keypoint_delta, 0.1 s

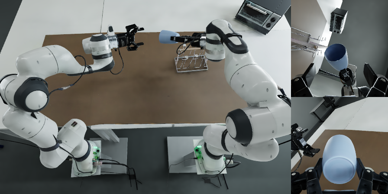R 159 759 722, -80 38 47, 60 56 57, 64. L -21 760 739, 92 16 36, 4 -95 31, 87. Camera 1074, -1 91 41, 100 1 0

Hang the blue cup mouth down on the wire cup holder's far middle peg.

R516471526544574515506524461 L487496497503504502495512499
